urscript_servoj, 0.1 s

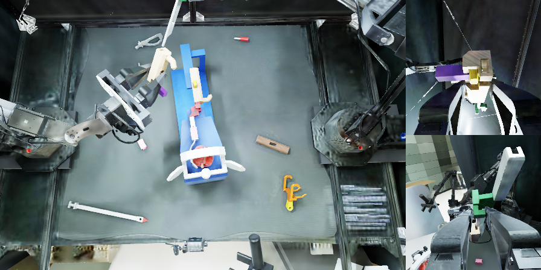R joints -47 16 -9 99 87 -90, 175 0 417, -63 77 13, 76 64 -12, 14. L joints -16 -14 42 98 60 56, 80 74 295, 68 -72 -13, 71 69 -10, 25. Camera -198 -18 812, 25 -1 -97, -2 -100 1
servoj([-0.8286, 0.2739, -0.1644, 1.7274, 1.5143, -1.5681]) # right
rq_move(195) # right
servoj([-0.2861, -0.2376, 0.7312, 1.7031, 1.0423, 0.9795]) # left
rq_move(150) # left

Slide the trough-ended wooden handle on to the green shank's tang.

servoj([-0.8210, 0.2793, -0.1848, 1.7171, 1.5217, -1.5769]) # right
rq_move(255) # right
rq_move(255) # left
